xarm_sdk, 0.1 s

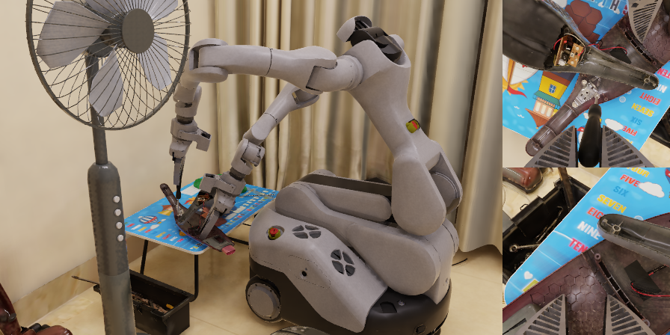R 435 266 22, 37 31 -88, 64 -77 0, 39. L 571 242 184, 26 -6 -96, -48 86 -18, 24. Camera -689 1515 875, 56 -76 -34, -81 -59 0
right.set_servo_cartesian([435.2, 266.3, 22.4, 179.8, -28.6, 40.2])
right.set_gripper_position(275)
left.set_servo_cartesian([571.0, 241.8, 184.2, -169.2, 11.3, -148.7])
left.set_gripper_position(172)

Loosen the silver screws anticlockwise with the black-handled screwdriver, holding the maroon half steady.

right.set_servo_cartesian([432.4, 265.3, 20.3, 179.9, -28.2, 40.2])
right.set_gripper_position(281)
left.set_servo_cartesian([570.5, 242.3, 183.2, -167.8, 9.1, -128.1])
left.set_gripper_position(0)
